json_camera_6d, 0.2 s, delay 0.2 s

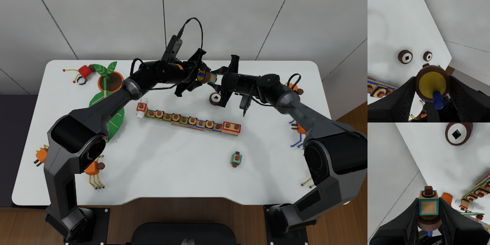R 102 -149 799, -58 -27 77, -26 96 14, 31. L 63 -157 786, 64 -6 77, 46 -77 -45, 52. Camera 854, 1 -38 -93
{"right": {"position": [0.102, -0.149, 0.799], "rotation": [0.776, 0.118, 0.620, -0.258, 0.956, 0.141], "gripper": 0.031}, "left": {"position": [0.063, -0.157, 0.786], "rotation": [-0.614, -0.641, 0.461, 0.464, -0.765, -0.447], "gripper": 0.052}}

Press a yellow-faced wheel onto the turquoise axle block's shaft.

{"right": {"position": [0.080, -0.149, 0.775], "rotation": [0.738, 0.077, 0.670, -0.232, 0.962, 0.146], "gripper": 0.000}, "left": {"position": [0.074, -0.133, 0.802], "rotation": [-0.593, -0.642, 0.487, 0.498, -0.767, -0.404], "gripper": 0.011}}
